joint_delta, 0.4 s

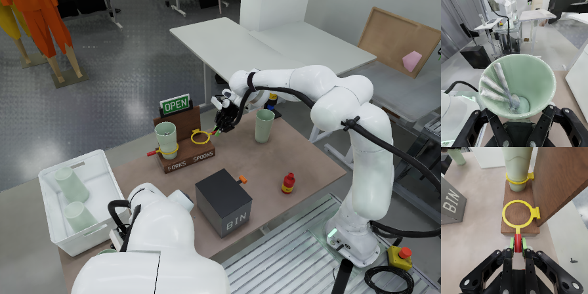R joints 27 23 -20 -105 59 122 -109, 634 -165 96, 5 64 -77, 100 -9 -1, 17. L joints 9 -18 -42 -161 37 103 -146, 261 459 71, -9 87 -48, 99 11 0, 83. Camera -182 337 982, 59 -38 -72, -54 -84 1

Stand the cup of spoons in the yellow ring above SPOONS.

R500500500500500500500483 L500499501497503505501460
